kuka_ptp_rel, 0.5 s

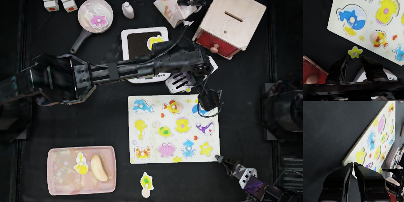R joints 66 12 50 -62 56 60, -152 -228 24, 39 63 -67, 36 57 74, 0. L joints 11 61 -58 -8 83 73, 93 -127 23, -12 -8 -99, -50 86 -1, 33. Camera -12 3 677, 7 -2 -100, 1 -100 2

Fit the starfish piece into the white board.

R: PTP_REL {A1 0.00, A2 0.07, A3 -0.04, A4 -0.02, A5 -0.02, A6 0.03}
L: PTP_REL {A1 -0.04, A2 -0.01, A3 0.11, A4 0.00, A5 -0.09, A6 -0.01}
L: GRIP(33.4)
